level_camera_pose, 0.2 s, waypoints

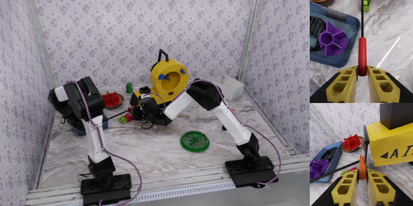R -100 878 1149, -52 35 78, 85 31 42, 14. L -325 847 982, 32 89 32, 73 -2 -68, 18. Camera 941, 0 58 81, 100 0 0
R475720537448535578585531542014 L419712496532589532573498432018

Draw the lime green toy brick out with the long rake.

R479721538457538582589504545000 L419712496532589532573498432000
